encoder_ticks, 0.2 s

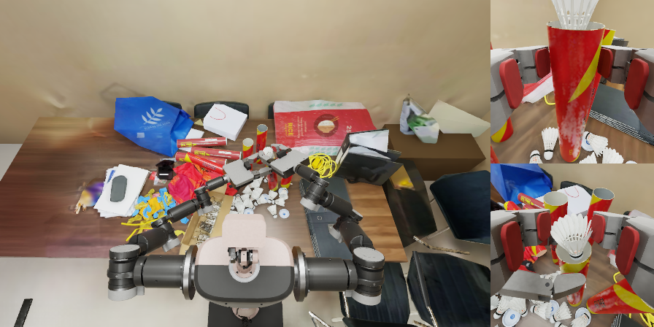R joints -47 84 -149 114 7 -82 -143, 623 -103 378, 73 44 -53, 53 -85 3, 51. L joints -121 -101 149 -45 17 -14 -45, 621 -130 295, 52 -85 -12, -84 -53 11, 58. Camera -163 -5 1462, 55 1 -84, 2 -100 0
1508,3008,349,3347,2123,1120,426,51,677,896,3740,1535,2245,1888,1539,58

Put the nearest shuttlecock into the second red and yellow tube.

1470,2994,350,3356,2099,1146,417,50,677,896,3740,1535,2245,1888,1539,57
